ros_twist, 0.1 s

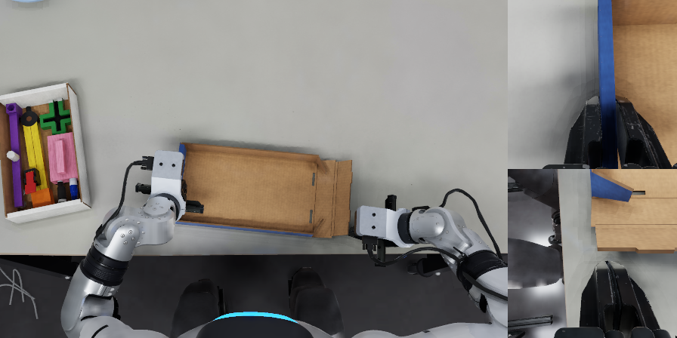R 219 -164 18, 5 65 -76, 100 -6 1, 0. L 301 150 18, 58 -4 -81, -7 -100 0, 9. Camera 60 6 938, 28 1 -96, 3 -100 0

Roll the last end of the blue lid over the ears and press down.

right_twist: {linear: {x: 0.087, y: 0.047, z: -0.001}, angular: {x: 0.06, y: 0.01, z: 0.00}}
right_gripper: {position: 0.000}
left_twist: {linear: {x: 0.000, y: 0.000, z: 0.000}, angular: {x: 0.00, y: 0.00, z: 0.00}}
left_gripper: {position: 0.000}
